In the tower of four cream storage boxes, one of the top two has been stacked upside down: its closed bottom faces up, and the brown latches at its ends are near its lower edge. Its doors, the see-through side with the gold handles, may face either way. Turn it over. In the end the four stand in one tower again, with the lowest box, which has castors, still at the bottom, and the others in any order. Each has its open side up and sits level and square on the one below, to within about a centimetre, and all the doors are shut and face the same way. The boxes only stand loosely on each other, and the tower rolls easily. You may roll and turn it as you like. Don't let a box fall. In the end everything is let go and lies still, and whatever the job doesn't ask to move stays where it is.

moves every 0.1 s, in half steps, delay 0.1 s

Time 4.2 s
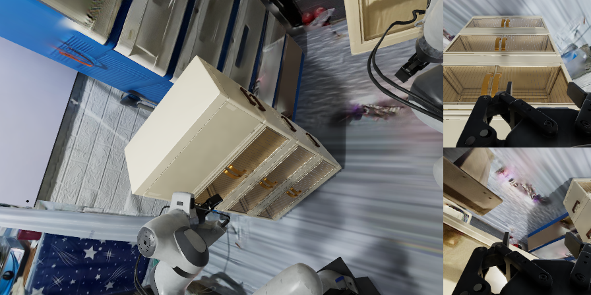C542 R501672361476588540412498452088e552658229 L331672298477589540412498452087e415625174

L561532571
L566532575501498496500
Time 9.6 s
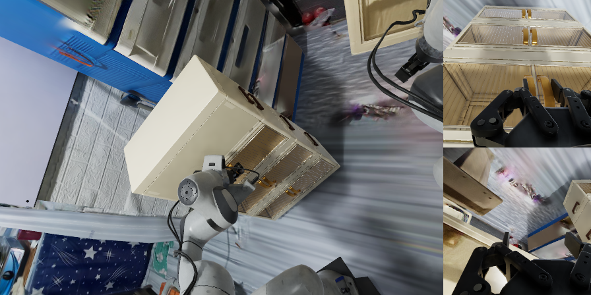C542 R501672361476588540412498452088e552658229 L343691327476589538415500447041e405607197

L483500505502472501490
L481500505502468501490
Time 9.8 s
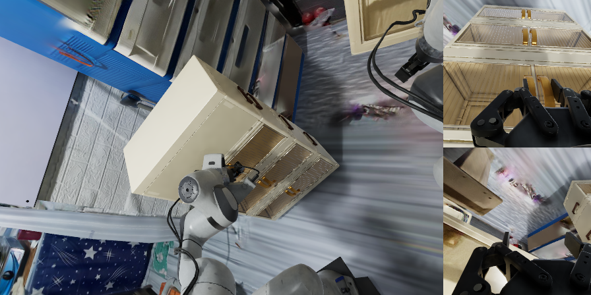C542 R501672361476588540412498452088e552658229 L342691328474589537418500443042e406607199

L479500504502468501490
L479500504502468501490
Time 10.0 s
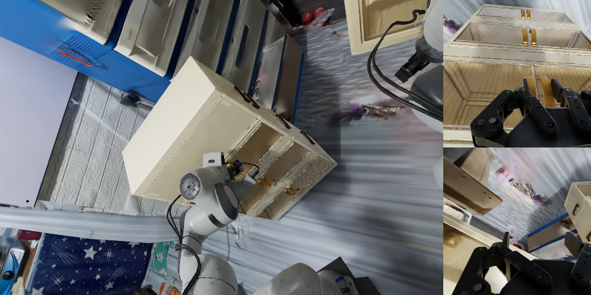C542 R501672361476588540412498452088e552658229 L341691328472589535422500438042e408606201

L482498503503472500490
L483498502501476498490
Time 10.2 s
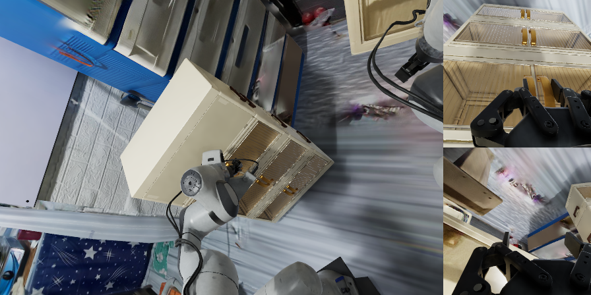C542 R501672361476588540412498452088e552658229 L340691329470589534425499434042e408606203

L489498501501480498490
L493500499501484498490
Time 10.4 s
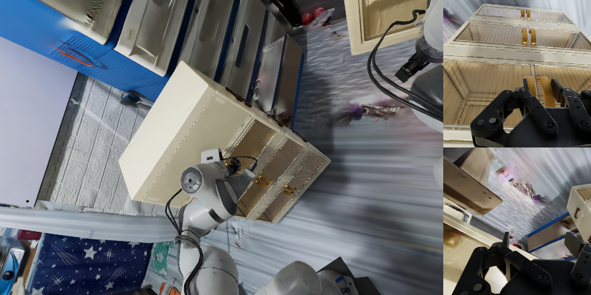C542 R501672361476588540412498452088e552658229 L339691329469589532428500431042e409605205

L497500500502486501490
L500500497502490501490
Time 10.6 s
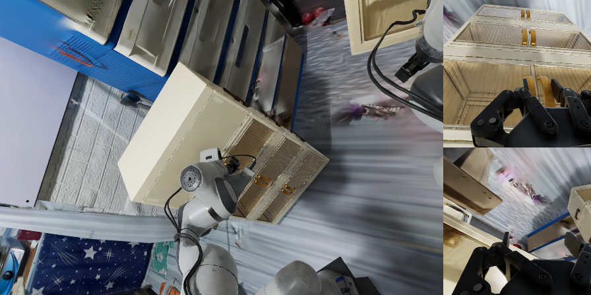C542 R501672361476588540412498452088e552658229 L338691329468589531430500429042e409605206

L502500497502492501490
L501500496502494501490
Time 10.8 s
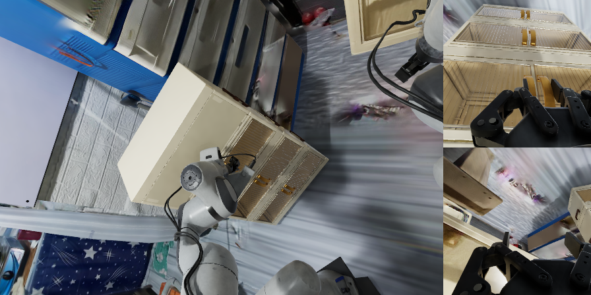C542 R501672361476588540412498452088e552658229 L338691330468589531430500428042e409605206

L501500496502494501490
L501500496502494501490
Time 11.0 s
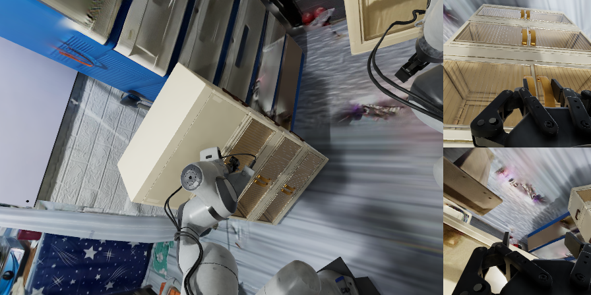C542 R501672361476588540412498452088e552658229 L338691330467589531431500428042e409605206

L501500496
L501500496
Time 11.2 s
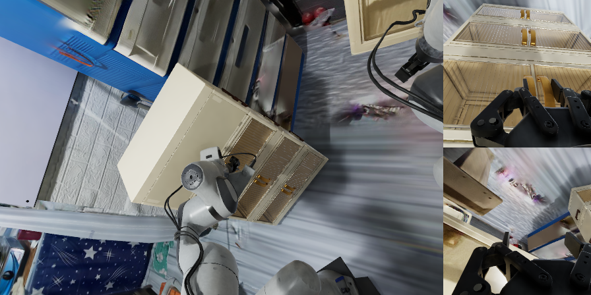C542 R501672361476588540412498452088e552658229 L338691330467589530432500427042e409605206

L501500496
L501500496
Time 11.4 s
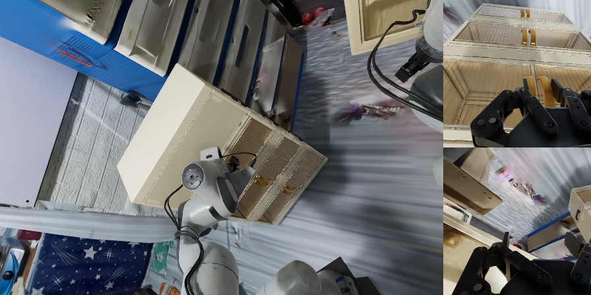C542 R501672361476588540412498452088e552658229 L338691330466589530432500426042e409605206

L501500496
L501500496
R498498499503506492500 L501500496501500498524
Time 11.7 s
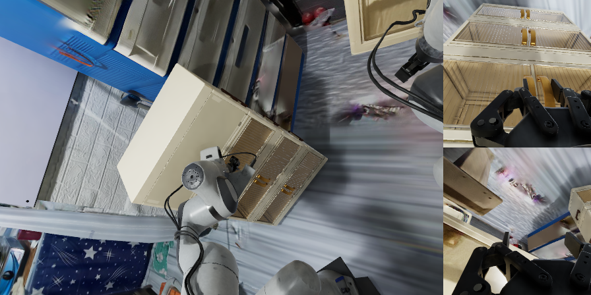C542 R501672361476588540412498452088e552658229 L338691330466589530433500426042e409605206

R498496499508512486500 L501500496501500498524
R496494499514524476500 L518492481501500498538
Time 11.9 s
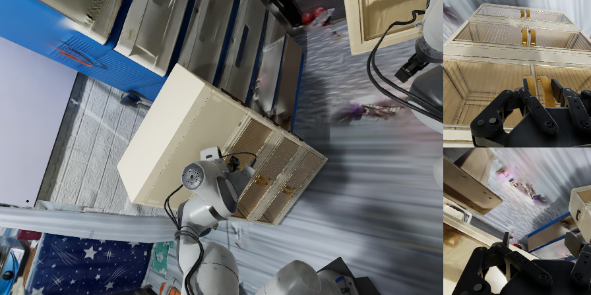C542 R500672361478589541412500453088e551658228 L338690329466589531433500426048e410605206

R497492498519532469500 L536486467500502500532
R500490500523538465500 L529500441497488490523
